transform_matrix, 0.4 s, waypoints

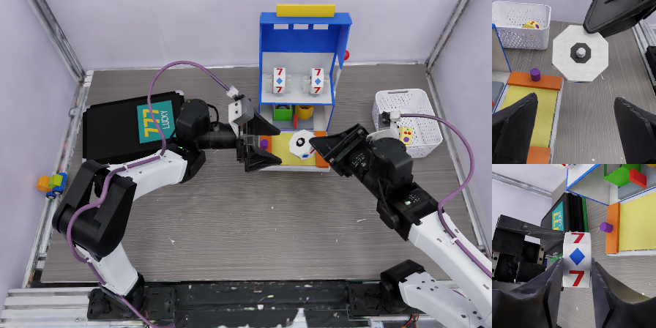R 290 -135 244, 87 42 -26, 1 -55 -84, 27. L 305 -41 223, 2 -100 -2, -99 -3 11, 77. Camera -168 15 970, 49 1 -87, -1 -100 -2
right matrix: 0.494 0.014 0.869 0.290 -0.723 -0.548 0.420 -0.135 0.483 -0.836 -0.261 0.244; gripper: 0.027
left matrix: 0.106 -0.994 0.023 0.305 -0.019 -0.025 -1.000 -0.041 0.994 0.105 -0.021 0.223; gripper: 0.077

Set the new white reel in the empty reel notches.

right matrix: 0.494 0.013 0.869 0.290 -0.724 -0.547 0.420 -0.135 0.481 -0.837 -0.261 0.245; gripper: 0.000
left matrix: 0.063 -0.998 0.009 0.300 -0.005 -0.009 -1.000 -0.039 0.998 0.063 -0.006 0.236; gripper: 0.078
